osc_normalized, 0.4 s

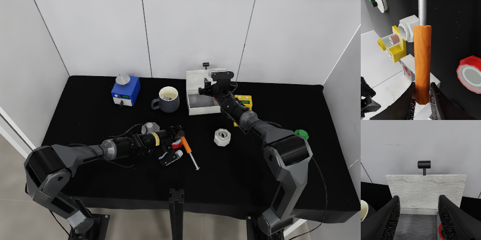R 495 -124 191, 91 24 -33, 22 -97 -8, 44. L 285 -3 122, 53 -63 -57, -8 63 -77, 15. Camera -243 -19 961, 58 1 -81, 2 -100 0

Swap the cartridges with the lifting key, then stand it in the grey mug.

[-0.293, -0.034, 0.042, 0.072, 0.111, 0.103, 0.10, -0.044, -0.063, 0.047, -0.027, -0.143, -0.166, 0.85]
